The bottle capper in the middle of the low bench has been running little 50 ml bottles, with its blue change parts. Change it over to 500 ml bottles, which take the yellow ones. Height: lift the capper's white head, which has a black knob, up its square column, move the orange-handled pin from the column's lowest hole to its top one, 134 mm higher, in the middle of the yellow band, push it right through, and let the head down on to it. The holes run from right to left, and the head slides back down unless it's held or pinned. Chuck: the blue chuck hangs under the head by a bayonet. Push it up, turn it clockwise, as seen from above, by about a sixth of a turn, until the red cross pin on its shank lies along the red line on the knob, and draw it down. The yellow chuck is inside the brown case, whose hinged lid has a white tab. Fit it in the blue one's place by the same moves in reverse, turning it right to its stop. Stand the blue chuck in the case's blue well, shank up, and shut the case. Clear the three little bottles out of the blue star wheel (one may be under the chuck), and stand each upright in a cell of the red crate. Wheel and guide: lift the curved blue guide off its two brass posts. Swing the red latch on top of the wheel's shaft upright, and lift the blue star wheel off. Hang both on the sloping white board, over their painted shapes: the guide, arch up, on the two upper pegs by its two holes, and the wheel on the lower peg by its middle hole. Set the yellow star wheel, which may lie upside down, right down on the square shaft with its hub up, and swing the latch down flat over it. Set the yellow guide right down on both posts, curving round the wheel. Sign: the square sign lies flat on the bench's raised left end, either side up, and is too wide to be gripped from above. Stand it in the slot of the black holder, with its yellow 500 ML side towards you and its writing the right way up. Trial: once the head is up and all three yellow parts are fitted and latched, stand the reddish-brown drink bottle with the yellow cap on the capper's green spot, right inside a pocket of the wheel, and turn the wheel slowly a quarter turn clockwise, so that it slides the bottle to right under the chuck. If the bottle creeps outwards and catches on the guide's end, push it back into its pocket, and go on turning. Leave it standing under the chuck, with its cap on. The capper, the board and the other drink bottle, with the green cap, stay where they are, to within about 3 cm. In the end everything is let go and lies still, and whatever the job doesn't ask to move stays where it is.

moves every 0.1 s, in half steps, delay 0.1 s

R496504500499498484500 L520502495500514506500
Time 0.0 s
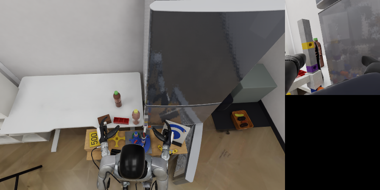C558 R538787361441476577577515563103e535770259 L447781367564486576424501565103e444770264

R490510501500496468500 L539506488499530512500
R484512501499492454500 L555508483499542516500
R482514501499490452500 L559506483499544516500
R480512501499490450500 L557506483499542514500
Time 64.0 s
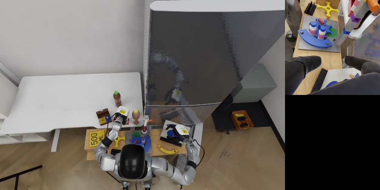C558 R555790348427567514494473596043e567752269 L473794381515599508517490598021e435764308

L493488512
L494494506
L496498502
hold
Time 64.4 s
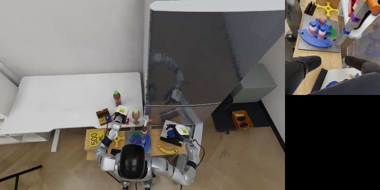C558 R555790348427567514494473596043e567752269 L472792383515598510515488598021e435764309

hold
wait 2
L500506500
L500512502496500498490
L500514502
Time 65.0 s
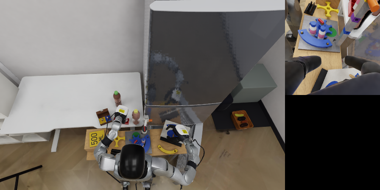C558 R555790348427567514494473596043e567752269 L471792383515598511515487598021e435764309

L502516500
L506512500
L508514498
L508516496
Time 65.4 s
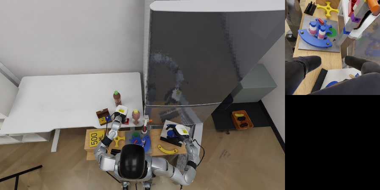C558 R555790348427567514494473596043e567752269 L471794384515598510514488598021e435764308

L508520496
L506524496
L506522494
L506526492
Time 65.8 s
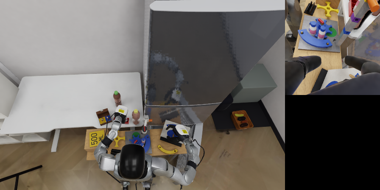C558 R555790348427567514494473596043e567752269 L471796384516598511514487598021e436765308

L508522494
L508520494
L508520494
L508520496
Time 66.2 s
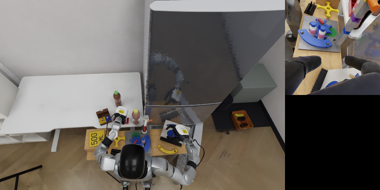C558 R555790348427567514494473596043e567752269 L470799384516598510514488598021e436765307

L508518496
L510512495
L510508493
L508508494
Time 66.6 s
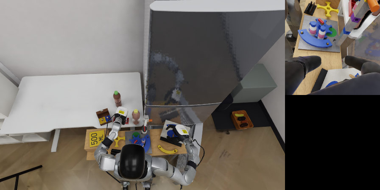C558 R555790348427567514494473596044e567752269 L471800384516598510514488598021e436766306

L508506496
L508504496
L506504496
L504502498
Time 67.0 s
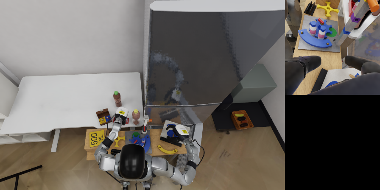C558 R555790348427567514494473596044e567752269 L471801384516598509515489598021e436766306

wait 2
L502500500500500500529
L500500500500500500529
L500500500500500500517
L500500500500500500506
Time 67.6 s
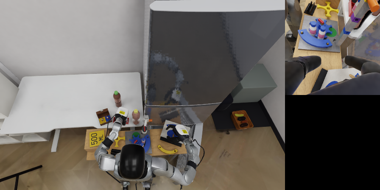C558 R555790348427567514494473596044e567752269 L472801383516598509515489598034e436766306

hold
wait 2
L478478497500502500512
L456454494500502500512
L437460481498506496508
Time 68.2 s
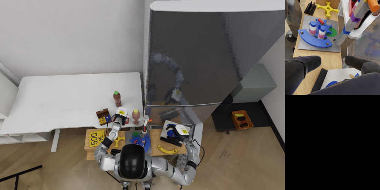C558 R555790348427567514494473596044e567752269 L469799383515598509515488598041e434765306

L434478470498512494505
L436492467498514494500
L470492458499524490500
L495496446499534488500
